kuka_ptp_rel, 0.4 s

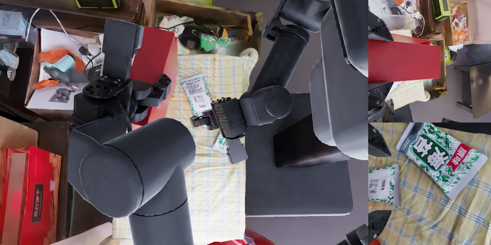R joints 2 -12 61 -102 111 39 103, 216 -57 43, 12 -29 -95, 93 37 1, 87. L joints -69 33 -57 -124 24 69 -68, 365 -44 398, -15 -59 -79, -97 23 1, 64. Camera 285 179 965, 0 -22 -97, -100 -2 0

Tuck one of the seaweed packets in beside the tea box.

R: GRIP(87.6)
L: PTP_REL {A1 -2.43, A2 -8.63, A3 -3.18, A4 8.30, A5 -1.84, A6 -0.95, A7 0.79}
L: GRIP(43.3)
